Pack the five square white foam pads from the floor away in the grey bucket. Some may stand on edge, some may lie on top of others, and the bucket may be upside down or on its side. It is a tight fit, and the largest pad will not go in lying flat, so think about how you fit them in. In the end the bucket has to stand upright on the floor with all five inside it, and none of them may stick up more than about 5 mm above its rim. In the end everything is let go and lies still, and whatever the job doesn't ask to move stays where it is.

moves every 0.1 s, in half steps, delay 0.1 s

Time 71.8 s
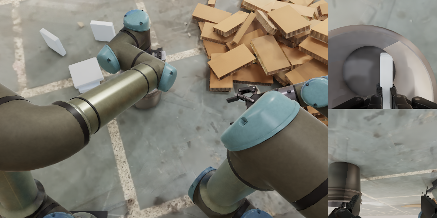C563 R553701345416554500500500400087 L478721384499600495500495400012

L498518498
hold
hold
hold
L500502500498500500514
L500502500498500500514
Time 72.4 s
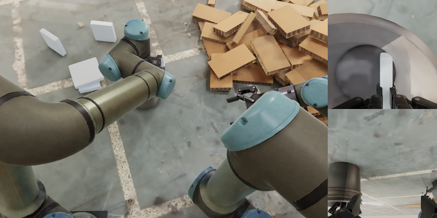C563 R553701345416554500500500400087 L478723384499600494500494400012

L500454502498500500514
L500406506500500500505
L488378530
L474392550
L458410576500500500540
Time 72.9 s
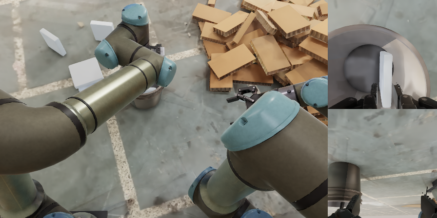C563 R553701345416554500500500400087 L476706388499600494500494400026

L451422586500500500540
L447430592500500500540
L447430590500500500540
L466456556500500500533
L484484524500500500520
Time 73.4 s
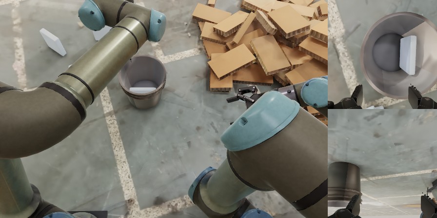C563 R553701345416554500500500400087 L465689408499600494500494400081

L500502500500500500507
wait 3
L498502506
L496504528500502500500
L490506562500504500500
L483512592502506498500
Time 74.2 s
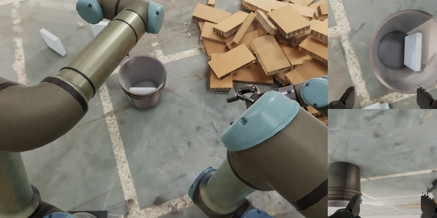C563 R553701345416554500500500400087 L465690411499600494500494400087

L471520616502506498500
L461528630502506498500
L449538640502506500500
L437550642504508500500
L425560638504508500500
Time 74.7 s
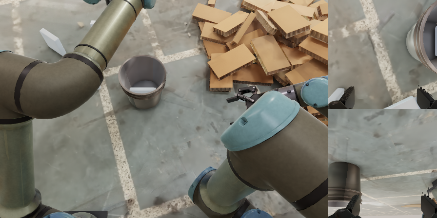C563 R553701345416554500500500400087 L455697443500600496494496400087

L417566627504508498500
L411570613502508500500
L413572595502508500500
L416568577502506500500
L426560556
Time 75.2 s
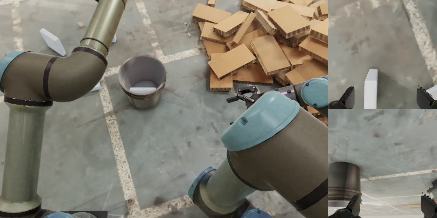C563 R553701345416554500500500400087 L435712468500600499488499401087

L442546538502504500500
L466530522
L484514508
L496504502
hold
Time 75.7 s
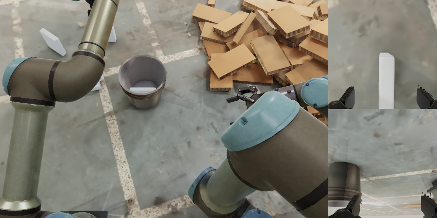C563 R553701345416554500500500400087 L428719473500600500486500401087

L500496502
L500496502
hold
hold
hold
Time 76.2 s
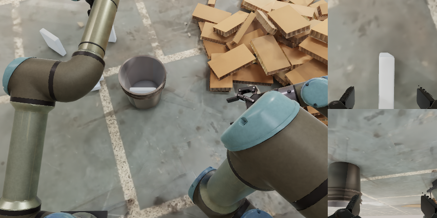C563 R553701345416554500500500400087 L428718473500600500486500401087

L500510498
L500518498
L500524498500500500460
L500516500500500500460
L500516500500500500460
L500518500500502500460
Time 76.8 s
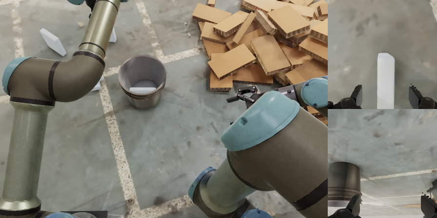C563 R553701345416554500500500400087 L428723473500600500486500401052

L500516500500502500460
L500508500500500500460
L500500500500500500468
L500500500500500500478
L510458486500498500478
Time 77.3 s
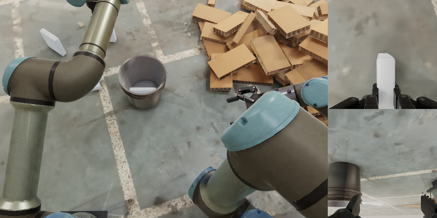C563 R553701345416554500500500400087 L428725473500600500485500401022

L518416472500496500478
L538394444502494500490
L550406426502494500490
L557418412502492500490
L557416414500492500490
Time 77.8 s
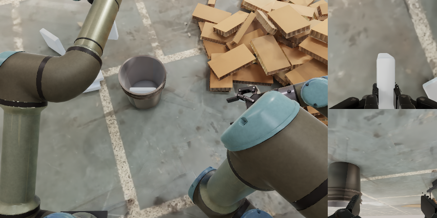C563 R553701345416554500500500400087 L436707460500600500490500401022

L557418414500492500490
L557418414500492500490
L557418414502492500490
L557418414502492500490
L557418414502492500490
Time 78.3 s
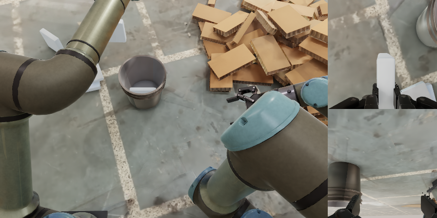C563 R553701345416554500500500400087 L449689439500600500496500400022

L555420412500492500490
L536448444
L516476476
hold
hold
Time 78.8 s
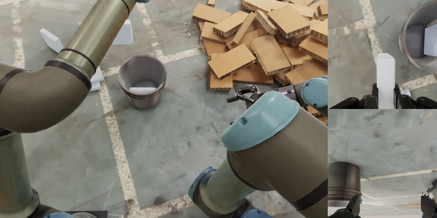C563 R553701345416554500500500400087 L455679428500600500500500400022

L518498480
L558496430498500498490
L599496365494500498490
L615500321492500500490
L597506321494500500490
L561506370
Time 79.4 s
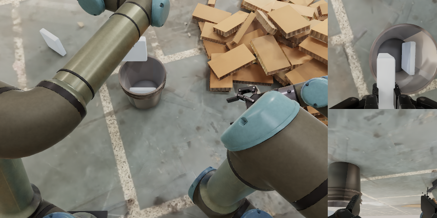C563 R553701345416554500500500400087 L474680399500600495500495400022

L528502440
L508500486
hold
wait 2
L502524504498500500490
L506588510496500500490
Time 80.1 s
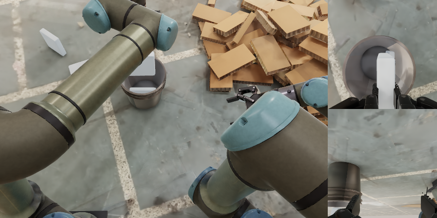C563 R553701345416554500500500400087 L478681392500600495500495400022

L508664514492500500490
L504710506492500502490
L498702494492500502490
L494644488
L496568492
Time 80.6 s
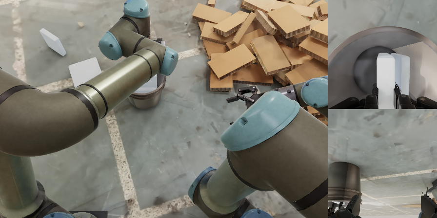C563 R553701345416554500500500400087 L479720392499599490500490401022

L498516498
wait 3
L498502492
L498500484
L500500486
L502496496
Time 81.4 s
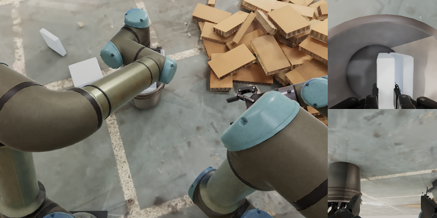C563 R553701345416554500500500400087 L478722390499599489500489401022

L502498500500500498514
L500498500500500498511
L500452506500500500511
L500408510
L476384526
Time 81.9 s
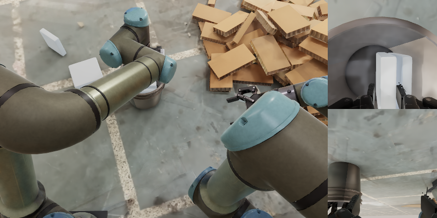C563 R553701345416554500500500400087 L478718391499599489500489401033

L452398536
L424414548500500498540
L418422552500500498540
L410428555500500500540
L410430555500500500540
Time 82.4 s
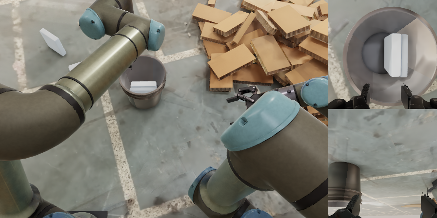C563 R553701345416554500500500400087 L463694401500599489500489401061

L442458534500500500526
L476484514500500500513
hold
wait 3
L498502506
L486506522500504498500
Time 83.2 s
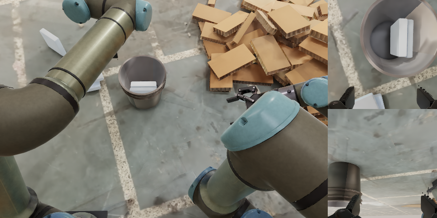C563 R553701345416554500500500400087 L456689405500599489500489401087

L468508546502512498500
L446512568504518496500
L429518588504522496500
L409526601504524496500
L391534609506528496500
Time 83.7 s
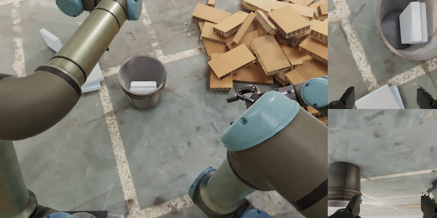C563 R553701345416554500500500400087 L443693421501600491486491401087

L373540611506532496500
L357546609506534498500
L345552601506534498500
L337556589506534500500
L332558579506532498500
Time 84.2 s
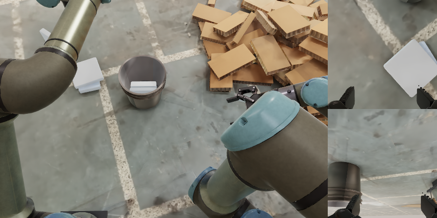C563 R553701345416554500500500400087 L410704445501600496461496408087

L336558563506530500500
L344556549506528500500
L362552535504526502500
L384544525504520502500
L412534515502516500500
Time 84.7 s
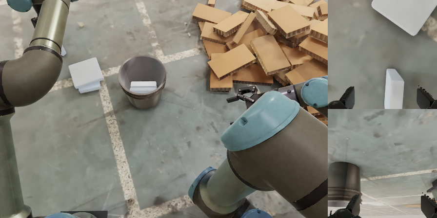C563 R553701345416554500500500400087 L376716456500600499442499419087

L444520510502510500500
L476508504
L494502502
hold
hold
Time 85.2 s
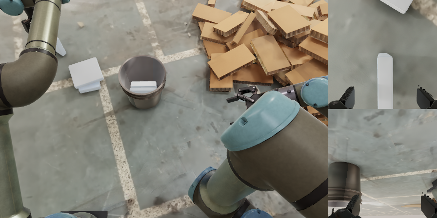C563 R553701345416554500500500400087 L370719457500600500438500421087

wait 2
L498506500
L498516500
L500524500500498500460
L500526498500498500460
L500526498500498500460
L500526498500500500460
L500516500500500500460
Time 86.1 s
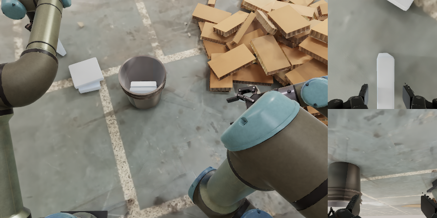C563 R553701345416554500500500400087 L369724457500600500439500421045

L500508500500500500460
L500502500500500500471
L500500500500500500478
L512462494500496500478
L524424486500490500478
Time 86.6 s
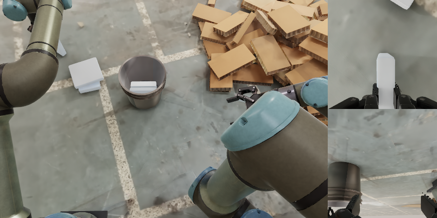C563 R553701345416554500500500400087 L370725457500600500439500421022

L552404470500480500490
L572418460500474500490
L586428451500468500490
L584430451502468500490
L584430451502468500490
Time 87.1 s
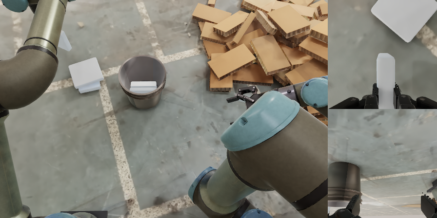C563 R553701345416554500500500400087 L385706448500600499457500410022

L584430451500468500490
L586430451500468500490
L584432449500468500490
L584432449502470500490
L584430451500468500490
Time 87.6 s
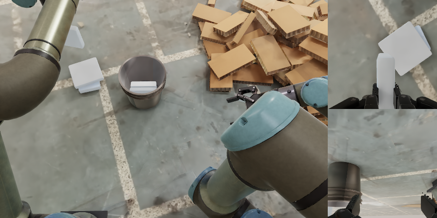C563 R553701345416554500500500400087 L404691437500600500481500402022

L584430449500468500490
L584432449500468500490
L554456468502480500490
L524480486500492500490
hold
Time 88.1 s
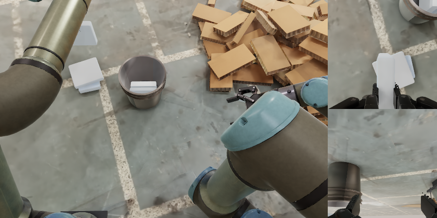C563 R553701345416554500500500400087 L419680428500600500500500400022

hold
hold
hold
L540500490
L640500457498500500490
L749500404496500500490
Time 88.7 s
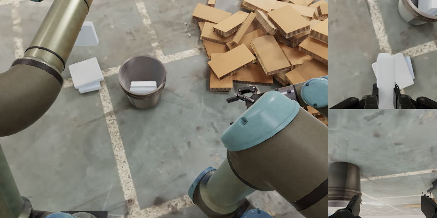C563 R553701345416554500500500400087 L427680426500600499500499400022

L692496421
L691500395496500500490
L683504379
L685504371496500500490
L580500438
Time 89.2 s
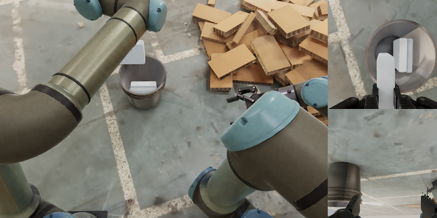C563 R553701345416554500500500400087 L476681399500600496500496400021

L518498484
hold
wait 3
L502526504
L506590512496500500490
L508666516494500500490
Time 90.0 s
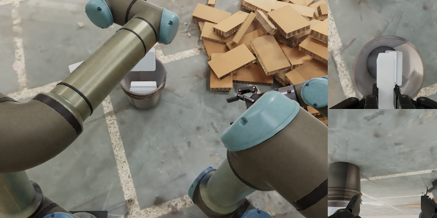C563 R553701345416554500500500400087 L478686398500600495500495400022

L504712508492500500490
L498702496492500500490
L494644490494500500490
L496568494
L498518498
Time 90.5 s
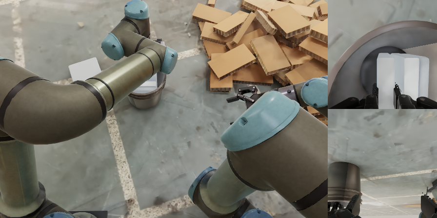C563 R553701345416554500500500400087 L478722398500600490500490400022

hold
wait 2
L500502492
L500500484
L500500484
L502496494
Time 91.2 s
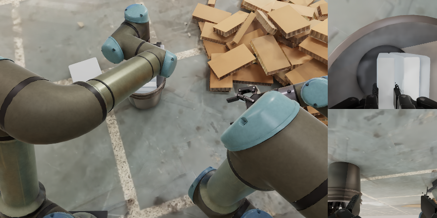C563 R553701345416554500500500400087 L478723396500599490500490401022

L502498500500500500514
L502498500500500500511
L502452504500500500511
L502408508
L478384514
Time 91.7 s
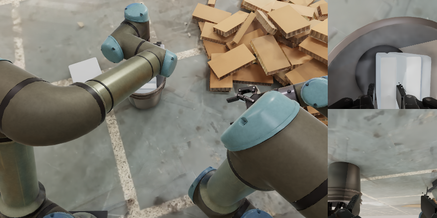C563 R553701345416554500500500400087 L478716397500599490500490401033

L452396516
L422414518502500500512
L410422519502500500512
L400430519500500500511
L398428519
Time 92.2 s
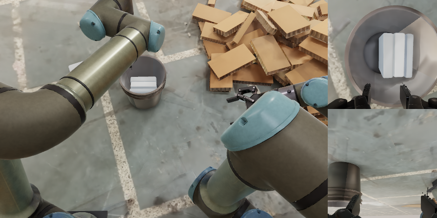C563 R553701345416554500500500400087 L462696400500599490500490401045

L398430517
L398428517
L436454510
L474480506
hold
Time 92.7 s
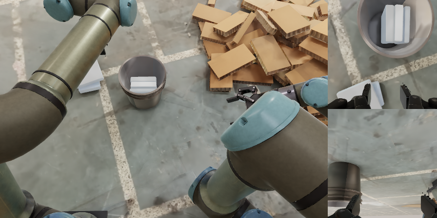C563 R553701345416554500500500400087 L445684403500599490500490401045

hold
L496506502500496498500
L488526506496482492500
L474556512492460482500
L458586518486438472500
L440604522482422464500
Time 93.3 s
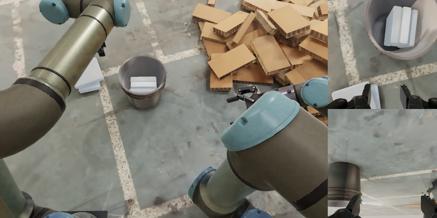C563 R553701345416554500500500400087 L441692405512598487520485403045

L426614524476410456500
L410616525472402450500
L398612523468396446500
L384602517466396444500
L374588511466400440500
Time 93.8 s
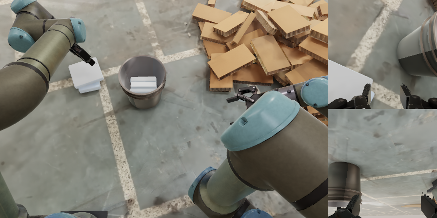C563 R553701345416554500500500400087 L420717411558581495568448449045

L366572501466406440500
L368558493468416440500
L376544483472428444500
L392532479480442452500
L414522479484458462500
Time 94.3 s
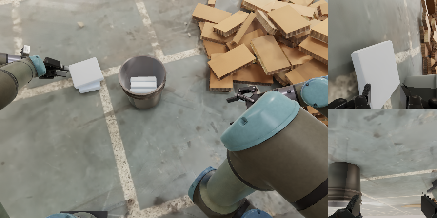C563 R553701345416554500500500400087 L391730409583550527550413507045

L448512484490476476500
L478506492496490490500
L494502498
hold
hold
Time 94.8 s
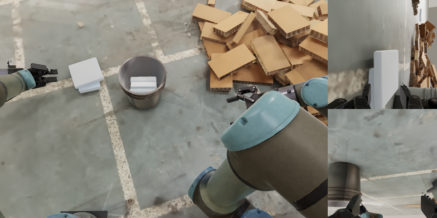C563 R553701345416554500500500400087 L384731408584542534540409515045

hold
L510508506
L534524520
L568540534
L588548535
L588544529
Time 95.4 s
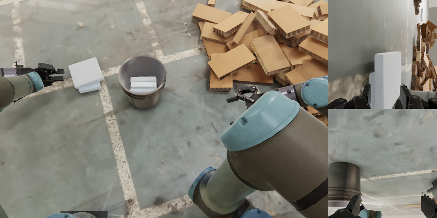C563 R553701345416554500500500400087 L394737412584543534540410515045

L564530518
L532514508
L510504502
hold
hold
